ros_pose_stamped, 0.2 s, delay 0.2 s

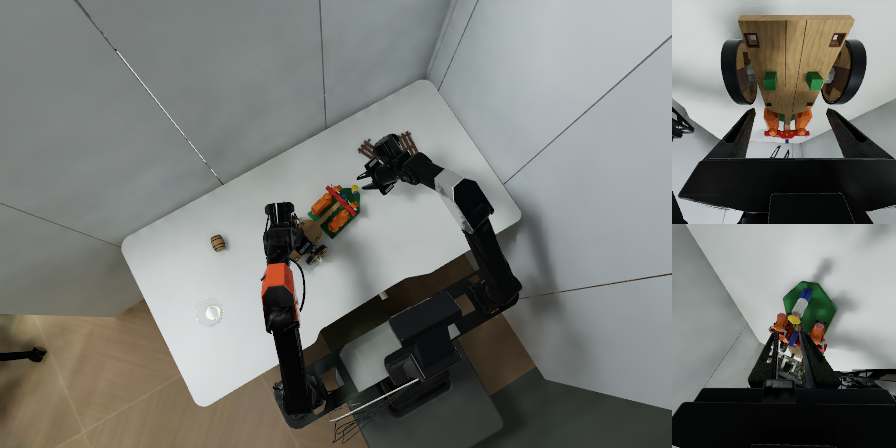R 469 -127 111, 29 52 -80, -90 -14 -42, 25. L 411 109 102, 10 -33 -94, 95 30 0, 90. Camera 119 148 1462, 20 -10 -98, -46 -89 0
right_pose: {position: {x: 0.4692, y: -0.1268, z: 0.1109}, orientation: {x: -0.754, y: 0.576, z: 0.043, w: 0.313}}
right_gripper: {position: 0.0249}
left_pose: {position: {x: 0.4106, y: 0.1088, z: 0.1025}, orientation: {x: 0.582, y: 0.793, z: -0.106, w: 0.143}}
left_gripper: {position: 0.0896}

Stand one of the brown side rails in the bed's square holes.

right_pose: {position: {x: 0.4786, y: -0.1498, z: 0.0990}, orientation: {x: -0.829, y: 0.468, z: -0.028, w: 0.303}}
right_gripper: {position: 0.0324}
left_pose: {position: {x: 0.4106, y: 0.1088, z: 0.1026}, orientation: {x: 0.582, y: 0.794, z: -0.105, w: 0.143}}
left_gripper: {position: 0.0903}
